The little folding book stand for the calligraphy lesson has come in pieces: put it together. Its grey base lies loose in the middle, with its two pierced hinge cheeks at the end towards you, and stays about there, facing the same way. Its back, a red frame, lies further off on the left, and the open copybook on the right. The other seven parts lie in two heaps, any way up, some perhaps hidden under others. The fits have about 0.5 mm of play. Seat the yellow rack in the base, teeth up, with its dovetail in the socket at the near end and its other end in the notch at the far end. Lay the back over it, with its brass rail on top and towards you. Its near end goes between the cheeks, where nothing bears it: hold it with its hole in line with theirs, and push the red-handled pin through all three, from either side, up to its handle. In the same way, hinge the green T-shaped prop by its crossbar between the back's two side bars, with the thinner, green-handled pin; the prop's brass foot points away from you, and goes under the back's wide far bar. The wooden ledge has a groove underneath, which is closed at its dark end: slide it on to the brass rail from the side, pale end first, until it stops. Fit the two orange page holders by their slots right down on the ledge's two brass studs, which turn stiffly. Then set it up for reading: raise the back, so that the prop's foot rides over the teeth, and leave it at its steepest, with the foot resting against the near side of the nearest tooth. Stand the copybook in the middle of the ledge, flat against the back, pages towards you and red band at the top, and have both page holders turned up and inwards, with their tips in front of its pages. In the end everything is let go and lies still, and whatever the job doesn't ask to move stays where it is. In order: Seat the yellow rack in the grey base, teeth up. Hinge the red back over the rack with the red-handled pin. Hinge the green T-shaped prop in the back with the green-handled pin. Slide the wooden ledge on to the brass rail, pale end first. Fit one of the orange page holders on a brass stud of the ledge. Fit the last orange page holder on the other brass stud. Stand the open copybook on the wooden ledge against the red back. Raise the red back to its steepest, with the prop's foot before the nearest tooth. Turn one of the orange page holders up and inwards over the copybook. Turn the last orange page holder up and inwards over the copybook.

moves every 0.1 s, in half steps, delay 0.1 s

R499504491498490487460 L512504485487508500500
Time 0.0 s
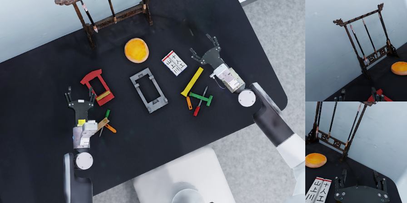C583 R540779337437503578572466560070e628759222 L433783294492508599592539504070e445756152

R497510484496482475461 L521508469474516502500
R501506484498480470471 L522508461470518502500
R498506482498478470489 L523508459470518502500
R498506482498478470500 L524508460470520502500
R500506483498478468500 L522506461470520502500
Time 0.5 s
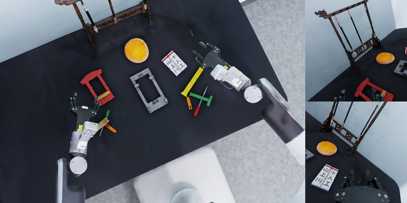C583 R539782332428521566553455572032e634753226 L439786286506531595591537482070e438750147

R500506483498478468500 L522506461470518502500
R499504485500478470500 L523502464470518502500
R499504485500478470500 L525504464470520502500
R499504485498478470500 L522502465470520502500
R499502485498478470500 L522504465470518502500
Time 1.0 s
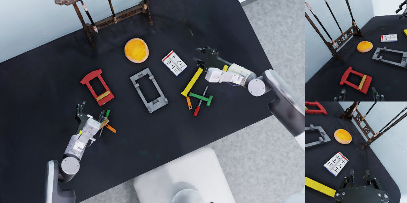C583 R538785327425544550523446581031e637745232 L445789276521557579585529456070e430740146

R499502485498478470500 L522502465472518503500
R499504485498478470500 L522502465472520503500
R498504487499480472500 L521502465472520503500
R500504487499480472500 L520502467470518502500
R500506487498478470500 L520504467470518502500
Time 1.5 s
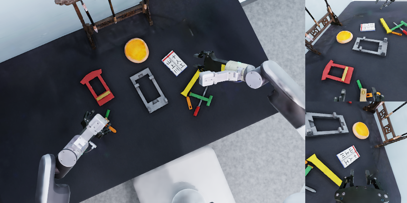C583 R538788321432565534492447584031e636740240 L452791265532577555575515436070e425734151

R498504489498478470500 L522504467472518501500
R494502487497478472500 L524504468472518501500
R494504485497478472500 L512500483483510500500
R493504485497478472500 L504496501
R493504485498478470500
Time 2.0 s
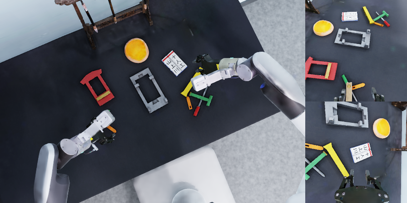C583 R538791316447583519462457582031e630735248 L456792258537586534566500425070e423731158

R493504485500478470500
R493502485499478472500
R493504483497478472500e462464536
R493504483497478472500e457458538
R496502486498478470500
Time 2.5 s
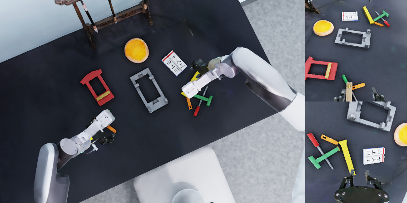C583 R538794311468595507437473573031e620730256 L456792258537586534567500425070e423730159

R496500494500486483500 Le495490502
R494502494499488485500 Le495488502
R501506492498486480500e469462521 L494498500
R493504489498486482500e466456524
R499498497500486481500
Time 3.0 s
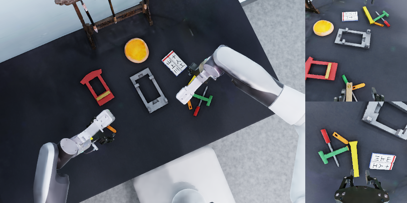C583 R538796307486599501424488564031e612723261 L456792258537586534566500425070e423729159

R499502491499484478500
R496504488498484480500
R499498497500492487500
R499496504
hold
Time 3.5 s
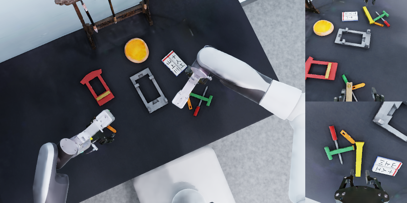C583 R537797306499600500417500556031e604716265 L456792258538586533566500425070e423729159

hold
hold
R500528500
R501550498
R504556493
R504546495e490494503
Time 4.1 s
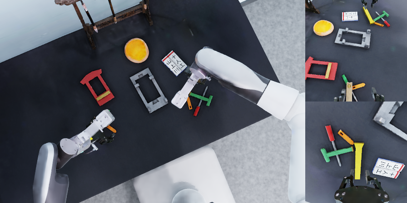C583 R537802306499600500417500556031e603717265 L456792258538586533566500425070e423729159

R501538496e490484505
R505524504
R501520503
R500516500
R501518498
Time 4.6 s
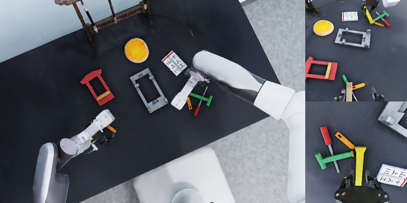C583 R538809306500600500417500556031e601717265 L456792258538586533566500425070e423729159

R500518500e490486503
R501518498e490484505
R502512505
R499510502
R499506497
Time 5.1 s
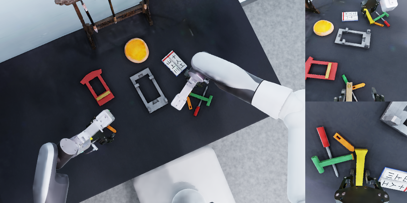C583 R538813306500600500417500556031e599716265 L456792258538586533566500425070e423729159

R501504498
hold
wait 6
R500500500500500500469 L523492508511508491462
R500500500500500500469 L547484518525516483462
R500500500500500500480 L555484517527518482473
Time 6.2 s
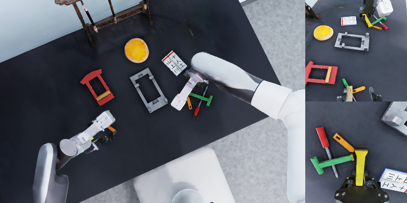C583 R538814305500600500417500556019e599716265 L459790260542582537563502423050e423730158

R500500500500500500482 L556484515525518481491
R498470499499500502482e507470504 L555484517524518479500
R499440497499500504482e516452508 L552488516524516481500
R499440508 L535492510515510486500
R495450502497504514490 L538490511518512485500
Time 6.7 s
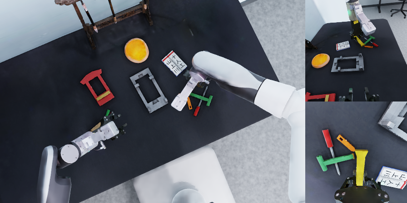C583 R537808305498600499417499555018e601712266 L472785265561564547552512415032e425734156

R486454487490506528490 L549484517525516483500
R483456488490508535490 L557484518526518479500
R484468486490508535490e556490490 L557482520527518477500
R483476481488506536490e551496488 L557484520526518479500
R488478485488506534490 L559484518526520479500
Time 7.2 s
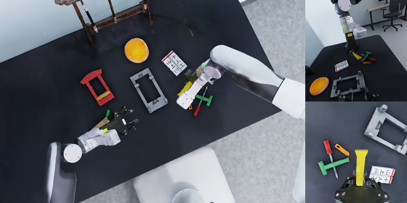C583 R532799301473596491422483560018e612709264 L484780269577542549542525413032e430741160

R486478485488508534490 L559482518526520479500
R486480480486508533490 L558480522527518477500
R485478482486506533490 L558480522527518477500
R486478485488506534490 L559482520526518479500
R485480482488508534490 L558478522528518480500
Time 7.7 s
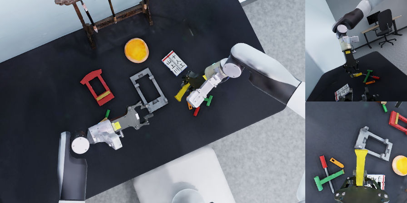C583 R527793296444581483432467566018e622712261 L498775274590515541533540414032e438749170

R486480480486508533490 L558478522528520480500
R486480480486506533490 L537488515515512486500
R487480483488506534490 L516496510504502495500e499490521
R486482485486508533490 Le484484505
R486482485486508533490 L499502497
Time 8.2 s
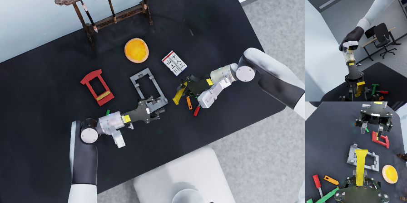C583 R522787291421558479448456573018e628717257 L507772278594499534530548418032e446752180

R494490492493504521490
R496492492492504516490
R490484492493504521490 L503502497
R491488490493504521490 L503502497e488488504
R495494496494504511490 Le487486506
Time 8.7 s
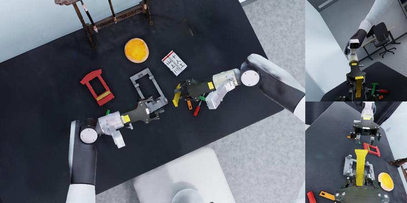C583 R519783288410539478460452578018e630721255 L507772277594499534530549418032e444751181

R495494496494504511490
R491488495495502515490
R492490493495502515490
R490488492495504515490e501522490
R493490496495502513490e501520490
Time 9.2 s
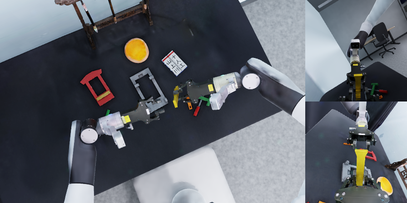C583 R518781287406527479468451581018e630725254 L507772277594499533529549418032e443749181

R497496497497500508490
Le492490506
Le494492506
hold
hold
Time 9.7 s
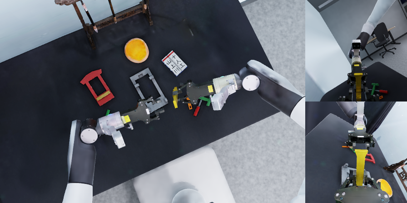C583 R517781286405523479470451582018e629727253 L507772277594499533530549418032e442748181

hold
hold
hold
hold
hold
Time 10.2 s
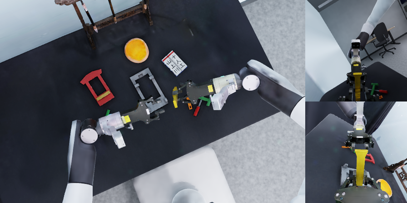C583 R517780286405522479470451582018e629727253 L507772277594499533530549418032e442748181

hold
L520500509
L536500512
L539498509
L531498509
L527500507
L525498507
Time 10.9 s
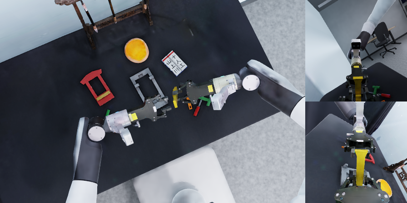C583 R517780286405522479470451582018e629727253 L514772280594499534530549418032e444749183

L521498505
L514498503
L512500502
L513500505
L517500506
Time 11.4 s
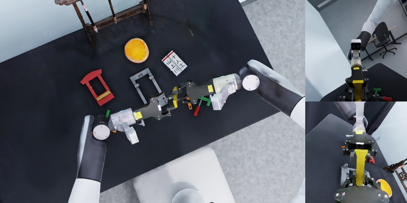C583 R517780286405522479470451582018e629727253 L518772281594499534530549418032e446750184

L517500506
L511500504
L504500501
hold
hold
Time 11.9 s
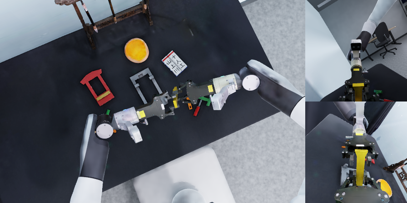C583 R517780286405522479470451582018e629727253 L520772281594499533530549418032e447750185

hold
L500502500502502501469
L500502500502502501469
L502500501500500500480
L502500501500500500484
L501500498500500500484
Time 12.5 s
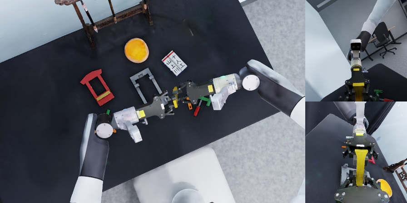C583 R517780286405523479470451582018e629727253 L520772282594499533529549418018e447750186

L501500498500500500484
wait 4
R500500500500502500514
R500500500500502500510
R500500500500500500509
R504504501
hold
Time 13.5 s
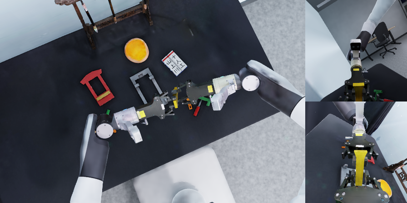C583 R517780286405522479471451582027e630727252 L520772281594499533529549418018e447750186

hold
hold
R528494505
R557488511499500497500
R552490514
R544498515496510488500 L495508502501506515490
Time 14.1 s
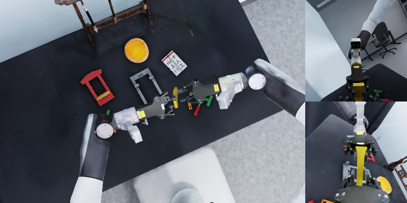C583 R523779287405523479470452583027e633725251 L520772281594499533529549418018e447750186

R544506513488514479500 L490516505502512530490
R544510515488518475500 L484514509505512535490
R532514511488518473500 L482514511505512535490
R525514507486516472500 L485514507504512537490
R526512509486518472500 L484514509506512538490
